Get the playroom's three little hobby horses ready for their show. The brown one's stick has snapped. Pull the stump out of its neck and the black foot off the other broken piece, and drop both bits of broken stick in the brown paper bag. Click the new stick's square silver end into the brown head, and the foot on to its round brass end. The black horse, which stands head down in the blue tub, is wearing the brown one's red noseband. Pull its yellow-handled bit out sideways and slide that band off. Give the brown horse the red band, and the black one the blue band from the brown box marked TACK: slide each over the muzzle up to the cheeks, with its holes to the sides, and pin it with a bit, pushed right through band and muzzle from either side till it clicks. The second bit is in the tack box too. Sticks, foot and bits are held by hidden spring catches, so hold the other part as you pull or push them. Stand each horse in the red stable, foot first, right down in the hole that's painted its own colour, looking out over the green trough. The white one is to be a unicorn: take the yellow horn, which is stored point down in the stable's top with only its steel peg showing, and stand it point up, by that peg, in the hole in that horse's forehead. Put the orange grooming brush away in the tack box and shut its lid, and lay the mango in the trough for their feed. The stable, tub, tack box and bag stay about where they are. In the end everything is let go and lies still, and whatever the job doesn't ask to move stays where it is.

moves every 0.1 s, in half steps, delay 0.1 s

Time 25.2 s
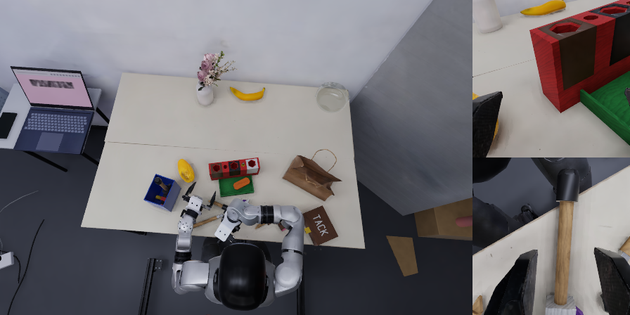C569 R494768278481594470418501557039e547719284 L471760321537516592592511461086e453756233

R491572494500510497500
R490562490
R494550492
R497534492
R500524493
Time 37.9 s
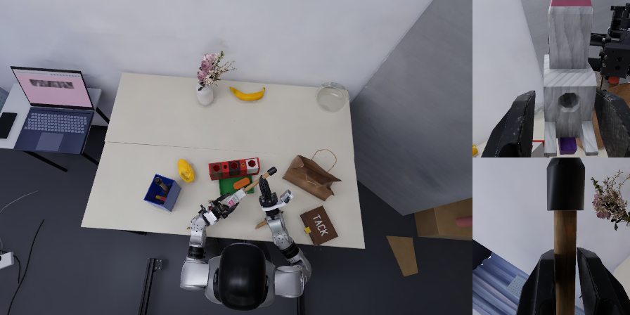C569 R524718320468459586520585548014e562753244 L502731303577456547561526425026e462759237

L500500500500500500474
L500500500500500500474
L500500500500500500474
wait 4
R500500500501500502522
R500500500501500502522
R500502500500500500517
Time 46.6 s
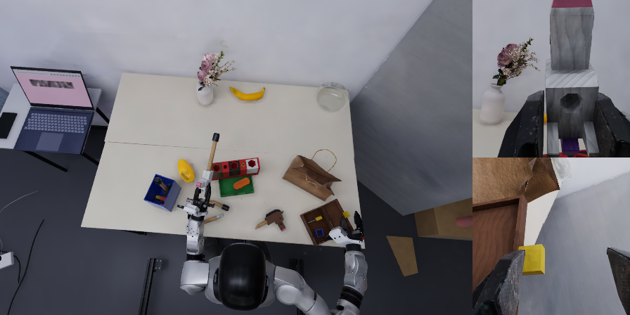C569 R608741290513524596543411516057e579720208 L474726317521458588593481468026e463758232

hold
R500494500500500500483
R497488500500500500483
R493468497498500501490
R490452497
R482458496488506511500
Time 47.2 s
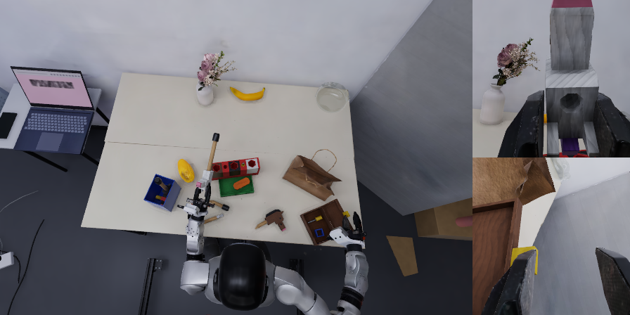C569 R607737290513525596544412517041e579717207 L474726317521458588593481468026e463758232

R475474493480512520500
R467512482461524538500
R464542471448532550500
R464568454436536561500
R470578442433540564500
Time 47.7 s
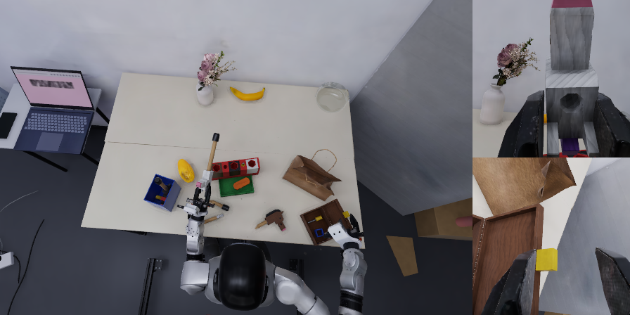C569 R600740286516557581569435532041e579707206 L474726317521458588593481468026e463758232

R471590437431542565500
R470598438429542566500
R468596449438538557500
R473590456444538548500
R483568466460528534500
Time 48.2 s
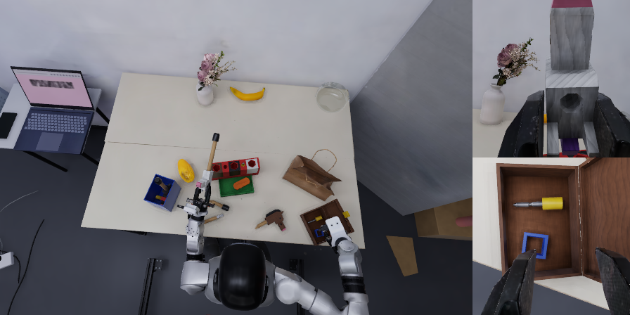C569 R591759276497591542595489530041e583701216 L474726317521458588593481468026e463758232

R492546476474520522500
R503524483487512509500
R505512489494508502500
R509506491497506500500e501510494
R508504494
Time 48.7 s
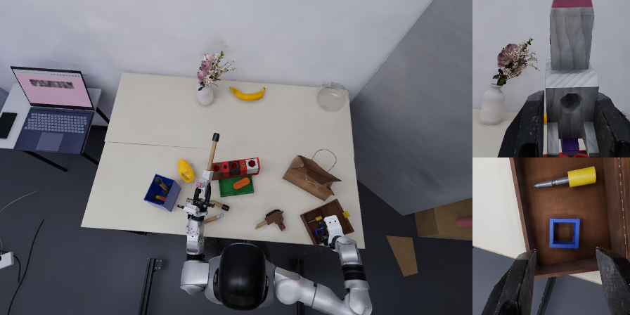C569 R590764275492594533597501523041e585700222 L474726317521458588593481468026e463758232

R507506490
R509508486
R508502494
R505502496
R503500500
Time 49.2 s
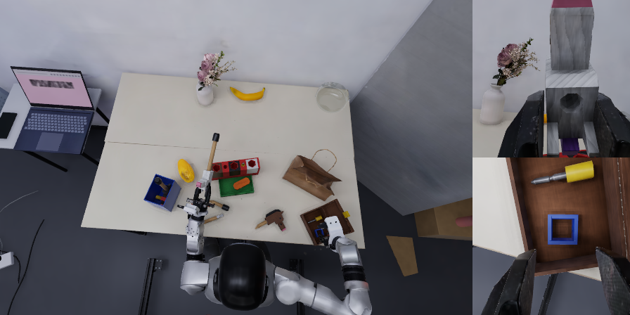C569 R591765273492594532598501521041e585701222 L474726317521458588593481468026e463758232

hold
hold
hold
hold
R499498496504494499507
R499496491510488500507
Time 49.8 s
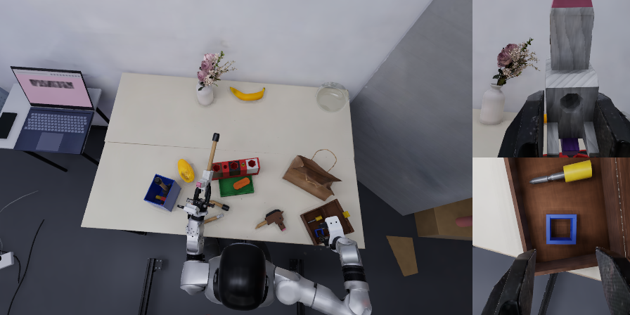C569 R591765273492594532598501521043e584702219 L474726317521458588593481468026e463758232

R494490485523466498505
R491484481532448496500
R495486489536426491500
R496494495532410486500
R503506508520404483500
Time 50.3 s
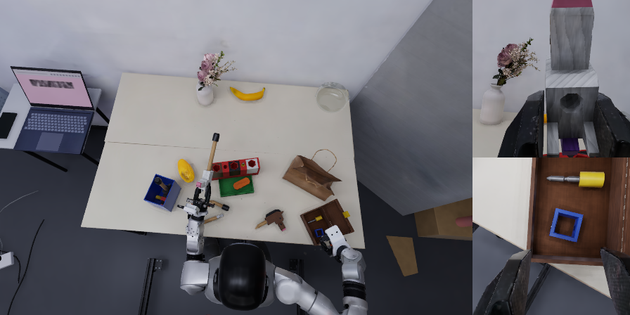C569 R591762271480586547583490555048e583704213 L474726317521458588593481468026e463758232

R507514513509404479500
R506518518494404475500
R505518516486408471500
R497514507474414467500e515482588
R495512496467418465500e505470585
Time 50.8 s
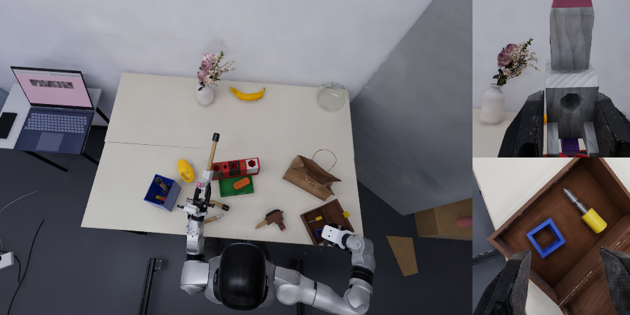C569 R592764278470592527523480595048e586706226 L474726317521458588593481468026e463758232

R491510487465432469500
R494512475463446473500
R495518466467468482500
R498514474475480486500
R501508482484490492500
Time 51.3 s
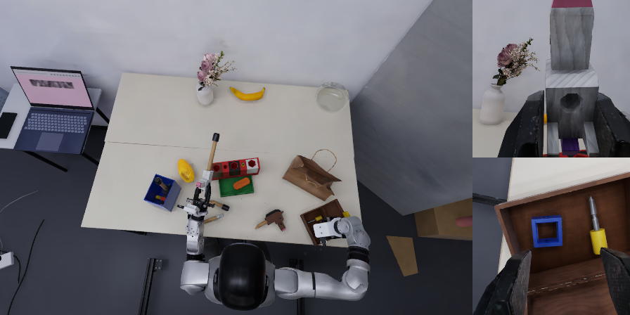C569 R590764277483599499482498598048e587705236 L474726317521458588593481468026e463758232

R500502493495496496500
hold
hold
R499492508
R499494506
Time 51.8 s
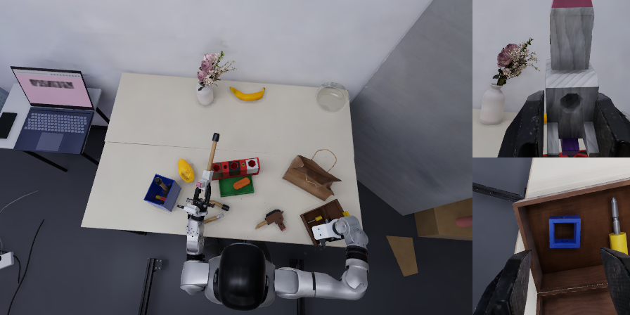C569 R590765276485599495481502598048e587706236 L474726317521458588593481468026e463758232

R498496504
hold
hold
hold
hold
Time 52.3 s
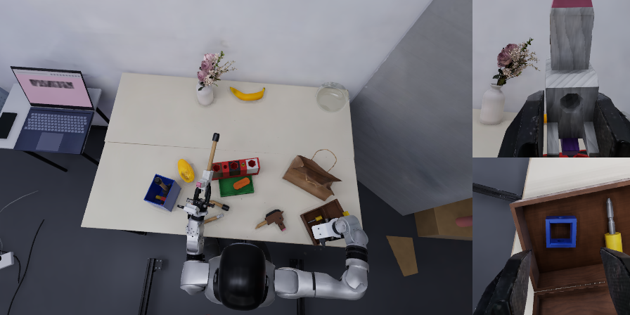C569 R589765276485599496481501598048e587707236 L474726317521458588593481468026e463758232

R507518500500500500492
R513538501500500503492
R511560495498500501495
R509572486494500499500
R502562486495498496500
R499550491
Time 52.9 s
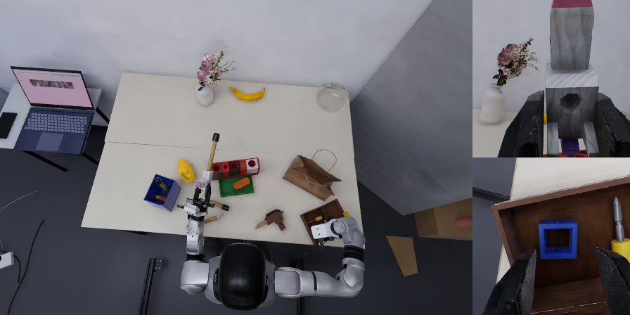C569 R590775277482598498481499598041e588714237 L474726317521458588593481468026e463758232

R501532492
R501524494
R501514494
R499510496
R499506496
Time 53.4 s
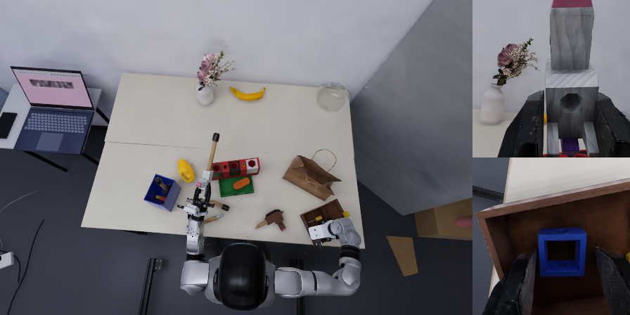C569 R590779276484599497481500598041e587718237 L474726317521458588593481468026e463758232

R499506496
R498506494
R498504494
R498504497
hold
R499502498498500501460
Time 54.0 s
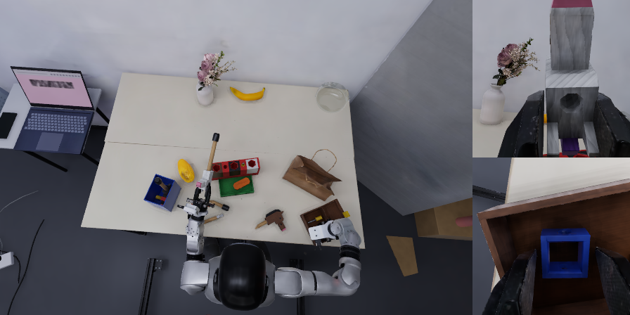C569 R590780276484599496481501598041e587718237 L474726317521458588593481468026e463758232

R500500500498500501460
R498500501500500500471
R499500498500500500471
R499500498500500500471
hold
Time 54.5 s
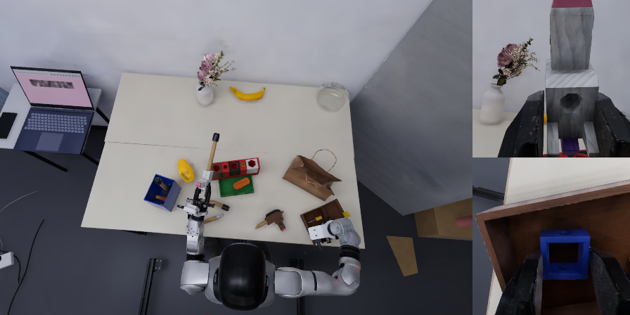C569 R590780276484599496481500598030e587718237 L474726317521458588593481468026e463758232

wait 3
R502490499
R502482499
R496458505504504505490
R491438514507506510490
R468434531513518528490
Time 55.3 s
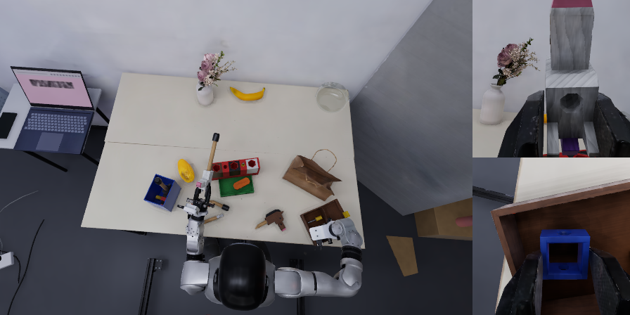C569 R590774275482598496483501599030e588715236 L474726317521458588593481468026e463758232

R445442547519530543490
R414456555516536555490
R394462555512536561490
R372468548502524550490e499504513
R363470540493512537490e499502523
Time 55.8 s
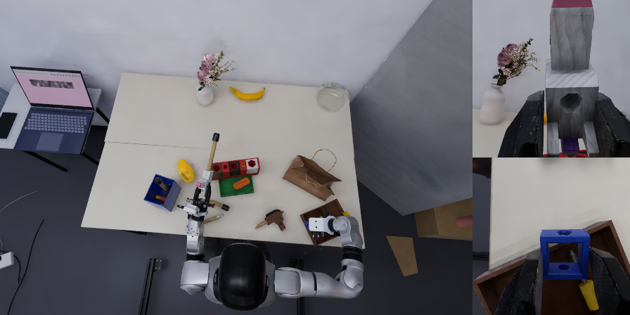C569 R572765285449585511507491599030e587715238 L474726317521458588593481468026e463758232

R359484531485500516490
R358500522481494501490
R362518521480490482490
R373532523482488469490
R382546529489488454490
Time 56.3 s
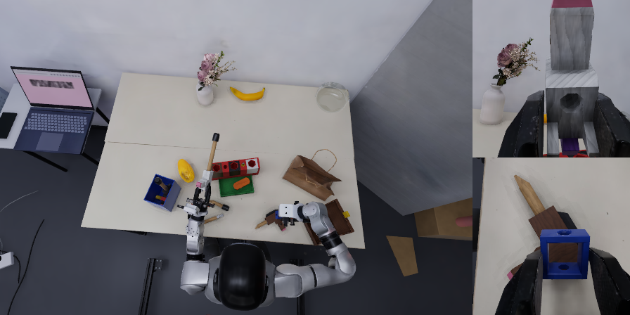C569 R540763294447585501501500600030e582720253 L474726317521458588593481468026e463758232

R391554534494488445490
R410558536500490443490
R430558536503494446490
R462554530505498459490
R480544524507498475490
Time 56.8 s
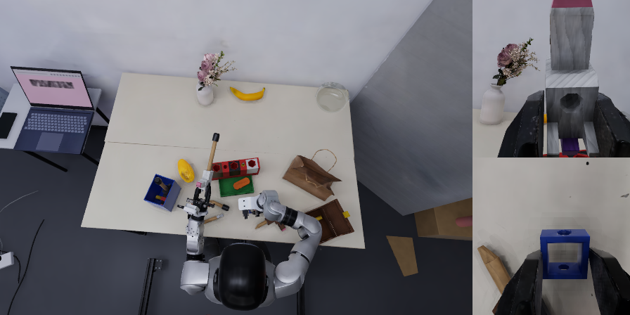C569 R518774299479598493491505599030e564725276 L474726317521458588593481468026e463758232

R499532518508500487490
R495520516509498496490
R494512512509496499490
R491504511507496500490
R491496511507496500490
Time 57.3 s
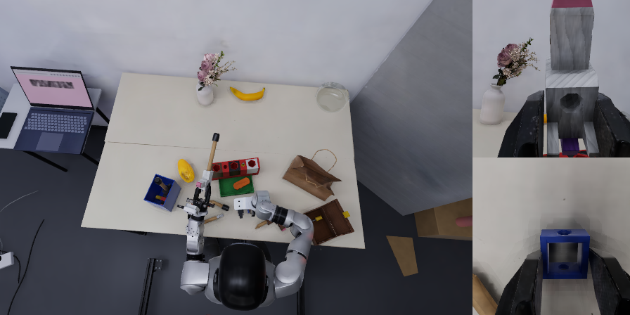C569 R519780300485599494494505600030e558727278 L474726317521458588593481468026e463758232

R491494511507496500490
R491494511507496500490
R491494511507496500490
R491494511507496500490
R493494507506496501490
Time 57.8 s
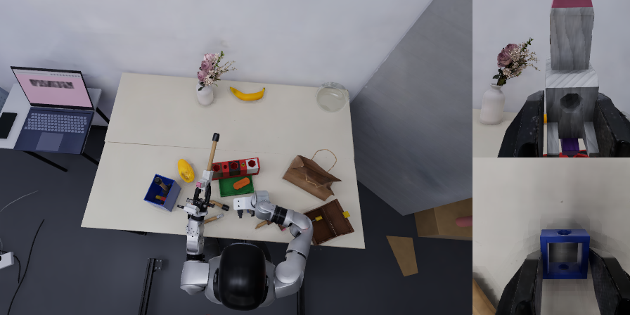C569 R518780301485599495493504600030e558727278 L474726317521458588593481468026e463758232

R495494506
R496494505
R498496504
hold
hold
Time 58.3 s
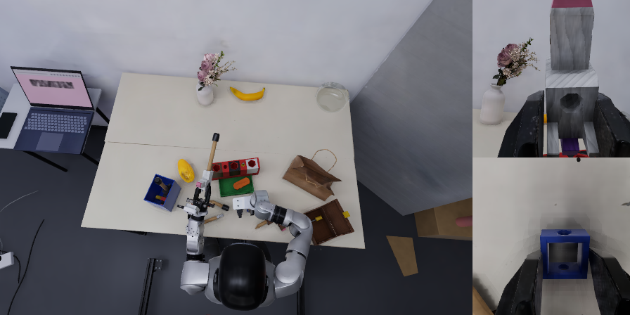C569 R518780302485599497492502600030e558727279 L474726317521458588593481468026e463758232

hold
R500500500500500500520
R500500500500500500520
R500500500500500500517
hold
hold
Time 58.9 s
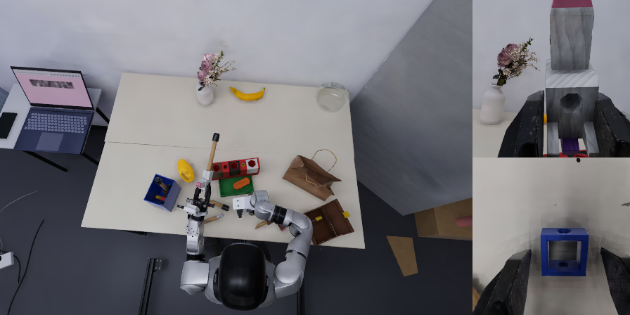C569 R518780302485599497492502600049e558727279 L474726317521458588593481468026e463758232

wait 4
R500490500
R503482500
R516456498
R530436498501502502500
R559424489506500501500
